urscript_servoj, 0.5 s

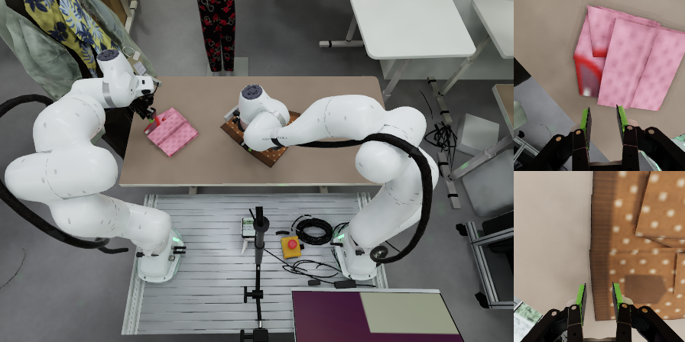R joints 29 10 24 -121 -6 131 7, 374 22 57, 3 2 -100, 76 -65 1, 40. L joints -10 -13 19 -136 4 125 34, 470 463 119, 3 -2 -100, -46 -89 1, 39. Camera -258 16 1129, 43 -1 -90, -1 -100 1
servoj([0.4975, 0.1753, 0.4112, -2.1075, -0.1110, 2.2905, 0.1261]) # right
rq_move(140) # right
servoj([-0.1698, -0.2261, 0.3300, -2.3735, 0.0664, 2.1835, 0.5879]) # left
rq_move(141) # left

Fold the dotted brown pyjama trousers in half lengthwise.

servoj([0.5145, 0.2215, 0.4142, -2.0616, -0.1260, 2.2601, 0.1428]) # right
rq_move(141) # right
servoj([-0.1593, -0.2008, 0.3391, -2.3416, 0.0842, 2.1528, 0.6002]) # left
